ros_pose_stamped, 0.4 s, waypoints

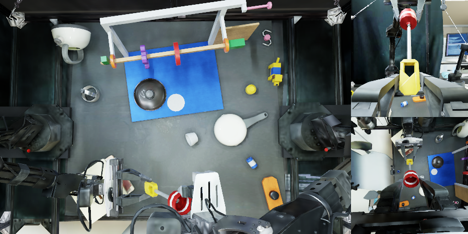R -143 -20 383, -3 47 -88, 100 1 -3, 42. L -146 69 244, 0 -94 34, -100 0 -1, 32. Camera 3 -10 870, 6 1 -100, 0 -100 -1
right_pose: {position: {x: -0.1429, y: -0.0200, z: 0.3831}, orientation: {x: -0.687, y: -0.685, z: -0.160, w: 0.183}}
right_gripper: {position: 0.0420}
left_pose: {position: {x: -0.1456, y: 0.0692, z: 0.2444}, orientation: {x: 0.403, y: -0.407, z: 0.582, w: 0.577}}
left_gripper: {position: 0.0316}

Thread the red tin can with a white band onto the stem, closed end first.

right_pose: {position: {x: -0.1431, y: -0.0116, z: 0.3685}, orientation: {x: -0.688, y: -0.686, z: -0.158, w: 0.178}}
right_gripper: {position: 0.0298}
left_pose: {position: {x: -0.1456, y: 0.0692, z: 0.2444}, orientation: {x: 0.403, y: -0.406, z: 0.583, w: 0.577}}
left_gripper: {position: 0.0200}
